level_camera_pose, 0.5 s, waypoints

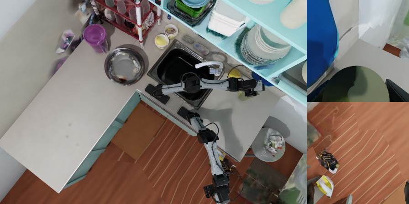R 394 1462 -328, 11 88 -47, -98 1 -22, 98. L 708 1443 342, 88 48 -1, -2 0 -100, 58. Camera 1656, 0 98 18, 100 0 0
R598865168511588453402501478098 L677861336588548499498500400058

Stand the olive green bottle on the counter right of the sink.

R598866168511588453402500478098 L679870334585553498497500400054
